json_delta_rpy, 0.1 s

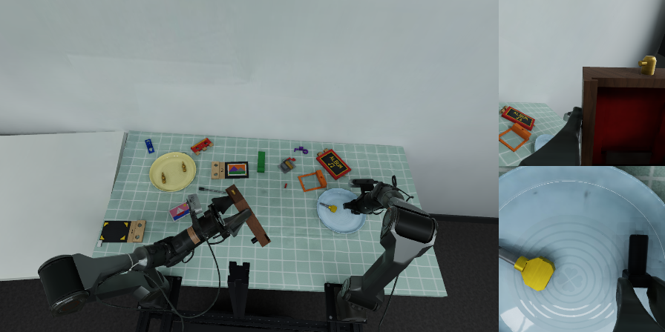R 316 -372 25, 19 3 -98, 8 -100 -1, 17. L 181 55 303, 56 -79 23, -75 -38 54, 86. Camera -141 30 1025, 53 1 -85, 6 -100 3

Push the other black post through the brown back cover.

{"right": {"position": {"x": -0.3, "y": -0.1, "z": 7.7}, "grip": 0.05}, "left": {"grip": 0.74}}
